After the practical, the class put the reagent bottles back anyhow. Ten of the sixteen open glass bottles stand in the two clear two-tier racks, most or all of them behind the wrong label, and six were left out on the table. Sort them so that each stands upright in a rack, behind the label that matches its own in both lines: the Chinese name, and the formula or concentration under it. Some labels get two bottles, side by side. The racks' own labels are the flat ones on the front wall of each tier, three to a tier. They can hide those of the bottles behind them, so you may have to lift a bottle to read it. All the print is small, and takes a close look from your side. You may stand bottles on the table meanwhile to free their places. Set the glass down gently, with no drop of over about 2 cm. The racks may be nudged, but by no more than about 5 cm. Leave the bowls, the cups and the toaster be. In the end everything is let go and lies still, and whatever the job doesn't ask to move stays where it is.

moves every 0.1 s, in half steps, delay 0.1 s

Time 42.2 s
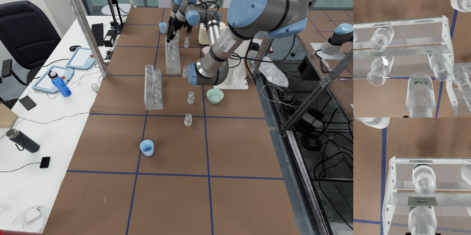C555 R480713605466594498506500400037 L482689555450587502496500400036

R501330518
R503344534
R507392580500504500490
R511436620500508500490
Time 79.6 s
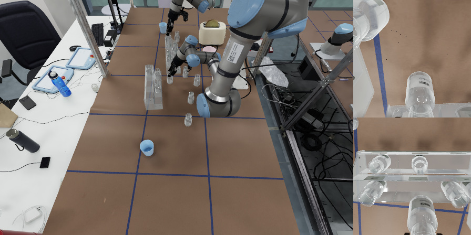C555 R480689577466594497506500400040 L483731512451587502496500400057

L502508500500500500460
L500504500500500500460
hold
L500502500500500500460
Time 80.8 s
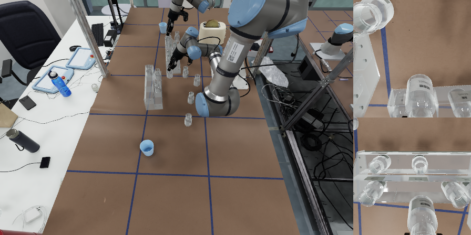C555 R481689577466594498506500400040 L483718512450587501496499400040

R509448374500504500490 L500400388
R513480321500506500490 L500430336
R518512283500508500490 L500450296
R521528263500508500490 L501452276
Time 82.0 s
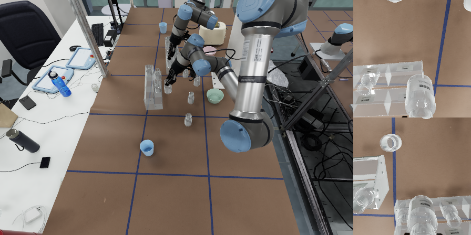C555 R486693507466594501498501400040 L483692446450587501496500400040

R514584349500504500490 L502482454
R510616404 L501490482
R506642450 L500494496
R503654482 L500494500
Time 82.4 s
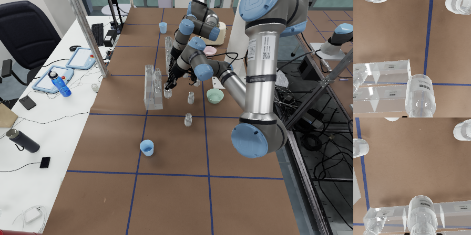C555 R487703488466594502496501400040 L484690438450587501496500400040

R500658500 L500494502
R500650508 L500494502
R500638508 L500496502
R500606506
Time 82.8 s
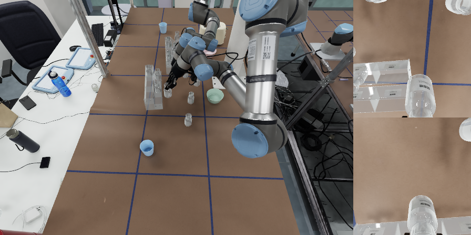C555 R487721486466594502496501400040 L484689438450587502496500400040

R500578504
R500548502
R500526502
R500514500498500500518
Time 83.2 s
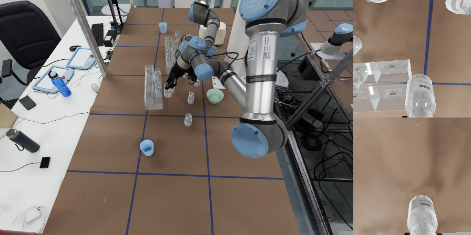C555 R487731487466594502496501400040 L484689438450587502496500400040

R500506500498500500518
R500504500500500500518
R500504502500500500518
R500504502500500500513
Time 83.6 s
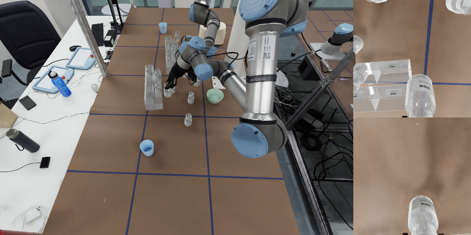C555 R487732487466594502496500400051 L484689438450587502496500400040

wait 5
R500452498
R500408498
R500344500
R498294500
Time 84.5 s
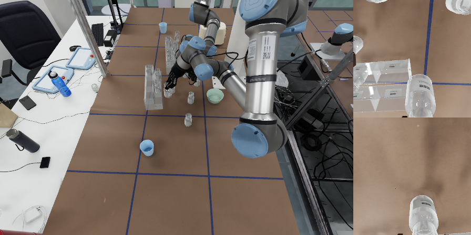C555 R488729487466594502496500400058 L484689438450587502496500400040

R498260500
R498244502
R499260518
R499280532
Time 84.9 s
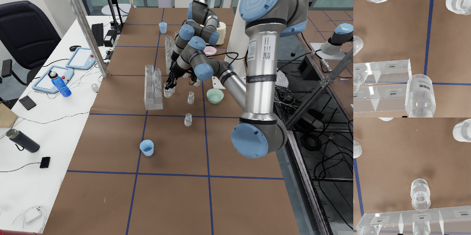C555 R488703487466594502496500400058 L484689438450587502496500400040

R503338580500498502500 L479524521500496500490
R507388624 L458550544500492500490
R511442680500494502500 L431584573500488500490
R515484726500494500500 L410610596500484500490
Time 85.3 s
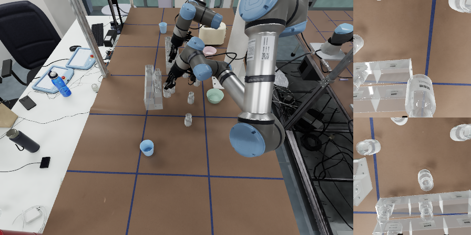C555 R488682495466594501496500400058 L481692440450587501498500400040

R516500750500494500500 L398624608500482500490
R516504760500494500500 L394630614500482500490
R518502761500494500500 L412610597500484500490
R518498757500494500500 L431590577500488500490
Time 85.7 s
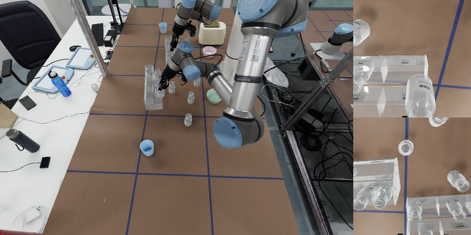C555 R490681523466594500499500400058 L470706452450587498504500400040

R518496755500494500500 L460566548500492500490
R518494754500494500500 L481548523
R518494752500494500500 L494540508
R518494752500494500500 L502538500
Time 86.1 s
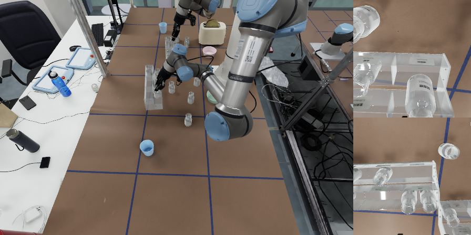C555 R492682550466594500501500400058 L464714459451587496508500400040

R518494748500494500495 L502542498
R518494746500494500495 L502548498
R517506728500494502494 L502560498
R516516712 L502572498
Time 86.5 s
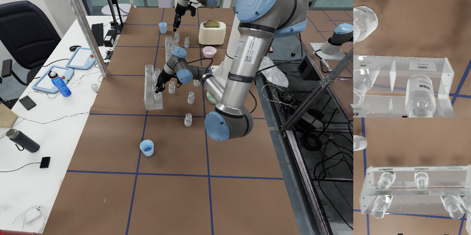C555 R494682583466594499504500400055 L464720459451587496509500400040

R514560660 L500572498
R510602616 L500568498
R506654562 L500550500
R501698524 L500532500
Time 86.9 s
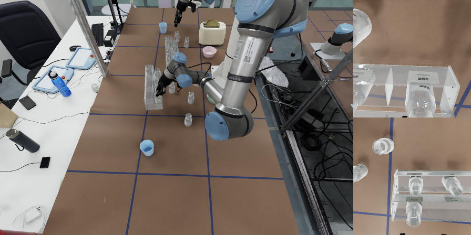C555 R495688604466594498506500400052 L464728459451587495509500400040

R500696504 L500516502500502500514
R500682494 L500508502500502500512
R502622494 L500504502500502500512
R502566496 L500502500500502500512
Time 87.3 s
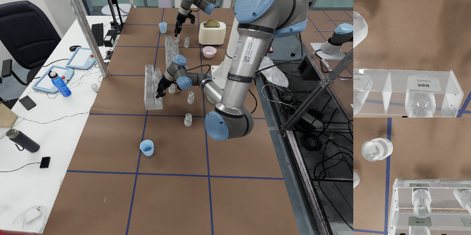C555 R495710606466594498506500400052 L464731459451587496509500400040

R502528498 L500500500500500500511
R500508500
hold
hold
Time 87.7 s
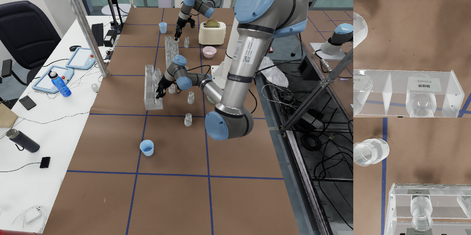C555 R496716605466594498506500400052 L464731459451587496508500400051

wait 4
R490526500 L510466502
R482552499 L520432501
R480574499 L560416502500504500500
R482586497 L596408502
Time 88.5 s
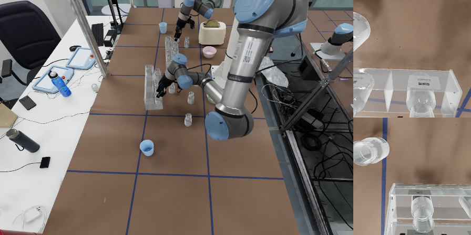C555 R495719606465594498506500400052 L465728459451587496508500400051

R490576496 L652434502500510500500
R496562496 L698462504500512500500
R500540498 L726482505500514500500
R502522498 L740494505500514500500
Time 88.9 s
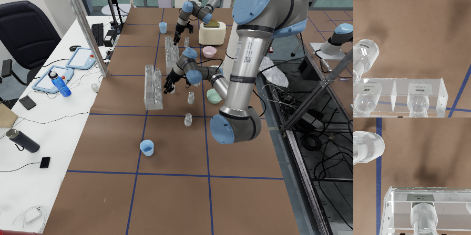C555 R493728606465594498506500400052 L481720460450587497505500400051

R502512498500500498460 L734496505500514500505
R502504498500500498460 L726496505500514500505
R502502498500500500460 L690496505500512500506
L658494504500510500506
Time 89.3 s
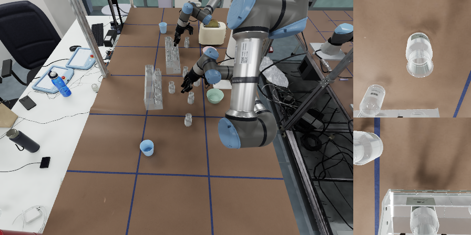C555 R493730606466594498506500400044 L510719461450587500499500400053

R500502500500500500464 L600496502
R500502500500500500464 L550498500
R502460500500500500464 L520500499
R502416500 L504500500
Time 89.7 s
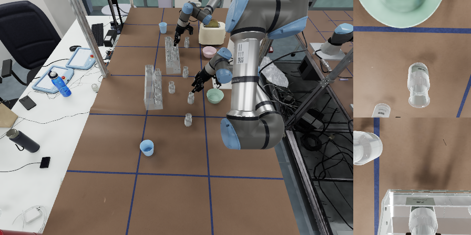C555 R493730606466594498506500400036 L524719461450587502496500400057

R506364500
R508326502
R520328501
R530338503
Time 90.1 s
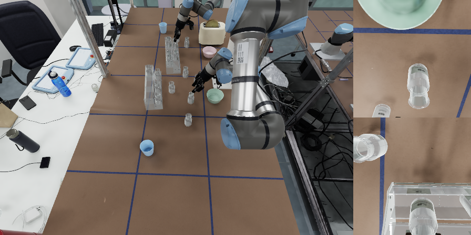C555 R494717605466594499506500400036 L524719461450587502496500400057

R526390503
R520438503
R512472504
R506490502
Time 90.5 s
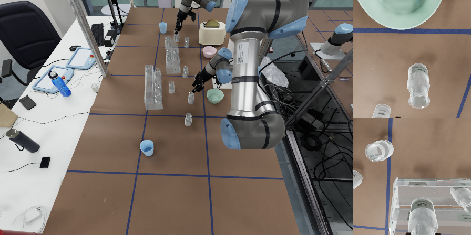C555 R497702605466594498506500400036 L524719461450587502496500400057

R502496502
hold
hold
R488534504 L490528500
R476572509 L480554501
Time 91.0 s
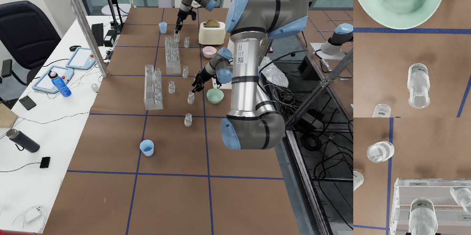C555 R497702606466594499506500400036 L524719461450587502496500400057

R468598511 L476574501
R466612513 L476586501
R476592511 L484574501
R488568506 L494562500
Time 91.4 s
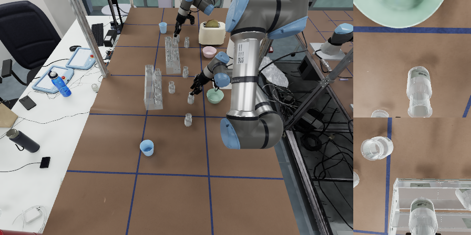C555 R494711607466594498506500400036 L522726461450587502496500400057

R496554502 L498540500
R500548500 L500524500
R500552500 L502512500500498500460
R500558500 L502506500500498500460
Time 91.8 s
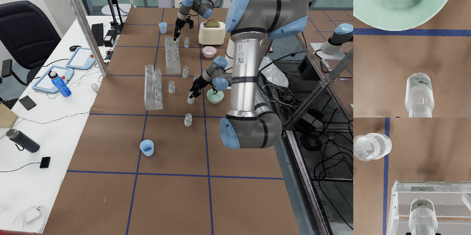C555 R493719607466594498506500400036 L521732461450587502496500400057

R500564500 L502502502500498500460
R500568502
R500554500 L500500500500500500460
R500536500 L500500500500500500463
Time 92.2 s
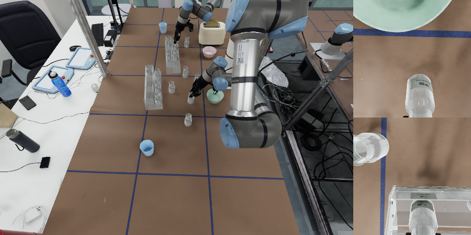C555 R493726607466594498506500400036 L521733461450587502497500400037

R500522500498500500514 L500460500500500500463
R498510498498500500512 L500420500500500500463
R498506500500500500512 L500370500
R500504500500500500512 L500334498
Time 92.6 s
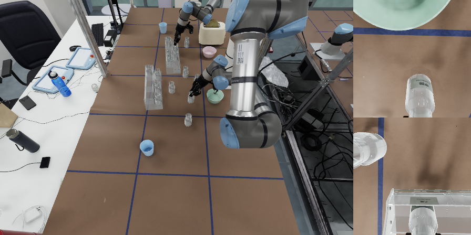C555 R493729607466594498506500400036 L521731461450587501497500400036

R500504500500500500507 L498332498
L500340496
L500390496
L500438496
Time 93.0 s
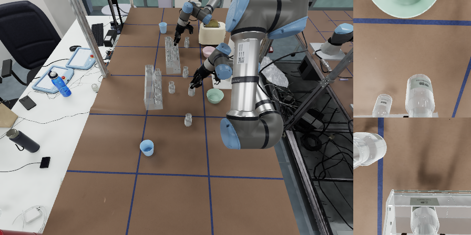C555 R493730607466594498506500400048 L521710461450587501497500400036

L498472498
L498490498
L498496498
hold
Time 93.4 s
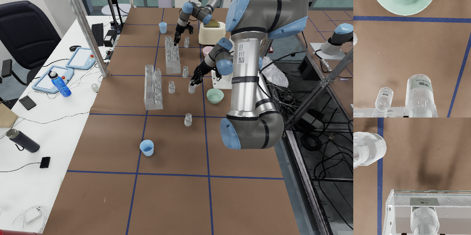C555 R493730607466594498506500400048 L521705461450587501497500400036

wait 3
R502462502 L500534508
R504424504 L501572518
R521394517 L501616526
R535376533 L501648534
R570408559500506500500 L501646530
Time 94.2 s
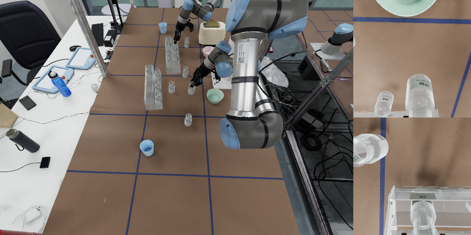C555 R494723607465594498506500400048 L521712463450587502497500400036

R601444584500510500500 L501638526
R632490607500514500506 L503604514
R655524622500516500506 L502574506
R644532612500516500509 L502546502
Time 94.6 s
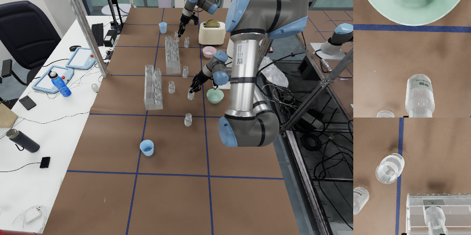C555 R505715616465594499502500400048 L521728466450587502497500400036

R628532601500514500509 L502526500
R583518565500508500505 L502514500500500500518
R541508534 L502508500500500500518
R517502515 L502504502500500500518
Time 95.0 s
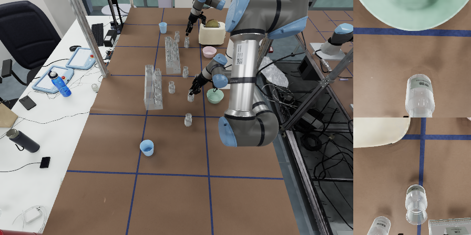C555 R520719628465594501497500400057 L521731465450587502497500400036

R504500506 L500504502500500500518
L500502502500500500516
hold
hold
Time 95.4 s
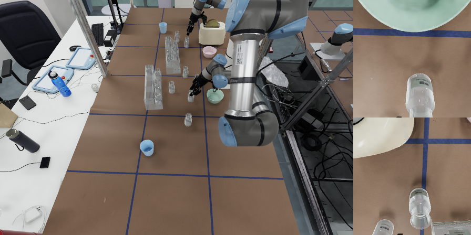C555 R522719629465594501496500400058 L521732466450587502497500400054

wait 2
R494526502 L506470498500500496500
R490554504 L514440497500500490500
R488576506 L520412497499500484500
R488588504 L522398495499500480500
R494576502 L516422495499500486500
R498562500 L510450496500500490500
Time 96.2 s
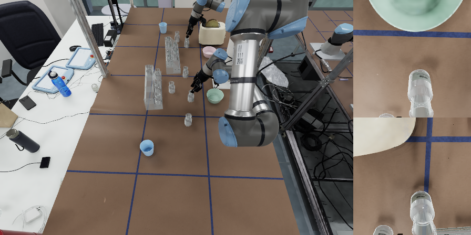C555 R520726630465594501496500400058 L523724466455589502497500400054

R500540498 L504474496
R500524498 L502488496
R500514498500500500460 L500494498
R500508498500500500460
